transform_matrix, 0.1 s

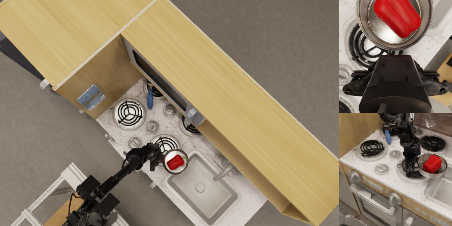R 312 -11 127, 9 -17 -98, -84 -55 1, 22. Camera 308 -80 1285, 13 13 -98, 70 -72 0
matrix: 0.538 -0.838 0.092 0.312 -0.821 -0.546 -0.166 -0.011 0.189 0.014 -0.982 0.127; gripper: 0.022

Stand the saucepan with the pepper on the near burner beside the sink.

matrix: 0.620 -0.775 0.120 0.308 -0.759 -0.632 -0.156 0.013 0.196 0.006 -0.981 0.127; gripper: 0.000
